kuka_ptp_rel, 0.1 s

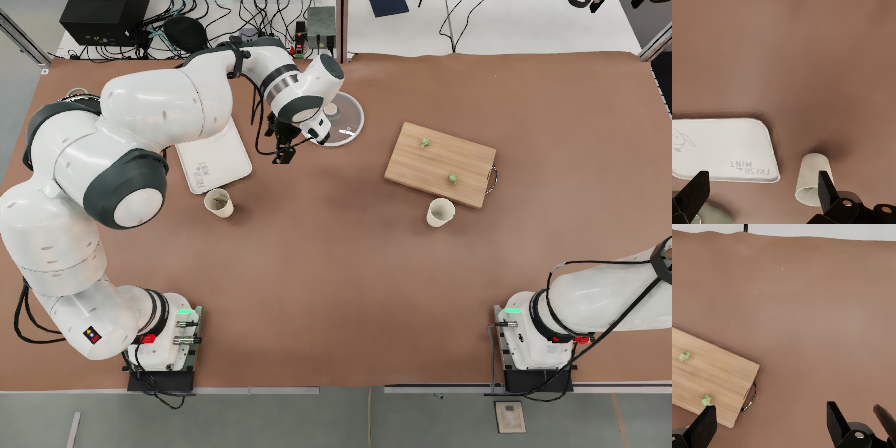R joints 0 8 -5 -79 -1 92 -10, 616 -583 496, 9 -3 -100, 8 -100 4, 89. L joints -44 28 1 -98 21 99 20, 468 225 173, -6 53 -85, -95 -28 -11, 89. Camera -89 25 1037, 35 1 -94, 0 -100 -1

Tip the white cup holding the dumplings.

L: PTP_REL {A1 -1.30, A2 -0.61, A3 -0.28, A4 -3.20, A5 1.73, A6 -1.99, A7 0.04}
